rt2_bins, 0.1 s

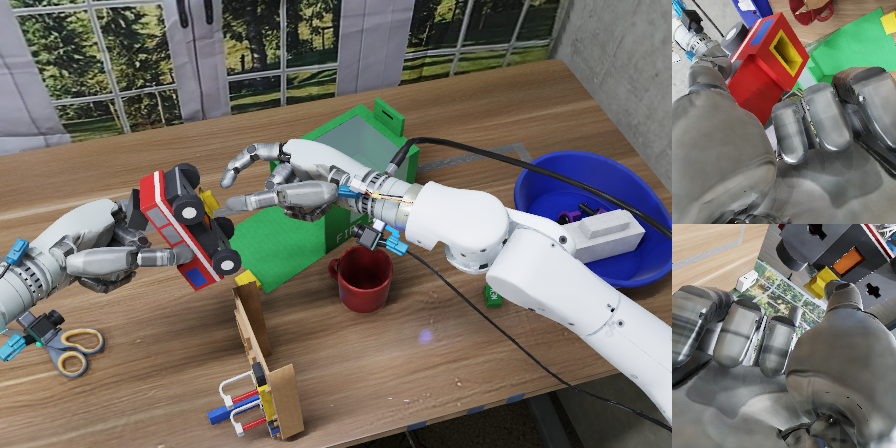R 508 55 324, -8 96 -26, -97 -2 23, 34, tips -59 -139 234, -54 -182 235, -23 -143 136, -2 -144 133, 17 -151 126. L 459 120 311, -28 -87 -42, 90 -8 -43, 46, tips -80 139 220, -88 205 222, -45 148 126, -24 150 123, -4 157 116. Camera 39 67 852, 59 -17 -79, -28 -96 0

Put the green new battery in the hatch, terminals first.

0 129 120 129 125 126 130 156 128 128 128 128 128 128 128 128 128 128 128 128 128 128 128 128 128 128 128 128 128 242 128 128 128 128 128 128 128 128 128 128 128 128 128 128 128
